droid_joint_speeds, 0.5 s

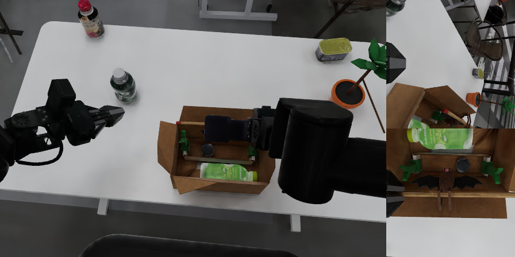R joints -80 -40 95 -127 -28 79 19, 448 -96 225, 42 10 -90, 90 8 43, 6. L joints -3 69 -29 -112 49 11 -18, 438 228 212, 56 -67 -50, -77 -64 0, 0. Camera 140 4 896, 39 6 -92, 15 -99 0

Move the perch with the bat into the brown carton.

[0.19, 0.07, 0.07, 0.20, 0.04, -0.12, -0.18, 1.00, 0.00, 0.00, 0.00, 0.00, 0.00, 0.00, 0.00, 1.00]
